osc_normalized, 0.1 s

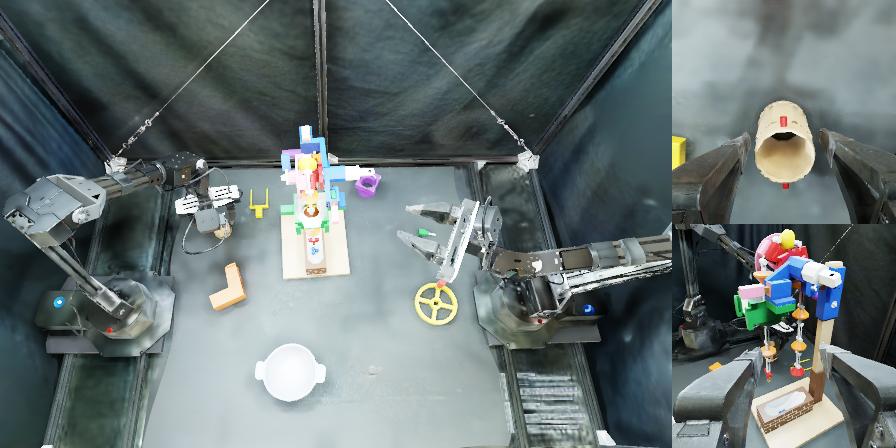R 75 -153 354, 40 91 0, 91 -40 2, 43. L 225 274 40, -24 -6 -97, -28 96 1, 54. Camera -251 -6 1043, 43 -2 -90, -2 -100 2

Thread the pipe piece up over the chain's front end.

[0.000, 0.000, 0.000, 0.000, 0.000, 0.000, -0.43, -0.007, -0.001, -0.016, 0.000, 0.000, 0.000, -0.82]
